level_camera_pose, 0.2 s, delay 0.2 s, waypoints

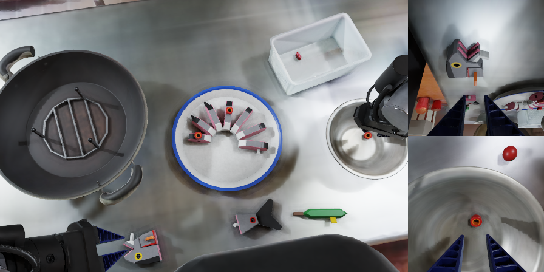R 407 782 263, 19 97 16, 93 -12 -34, 29. L -173 745 2, 52 84 15, -27 -1 96, 25. Camera 838, 0 95 31, 100 0 0
R602695316519597516593488466029 L457686251552584515473499596025

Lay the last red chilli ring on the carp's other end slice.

R603701316519597516593488466030 L457686251553584515472500596026
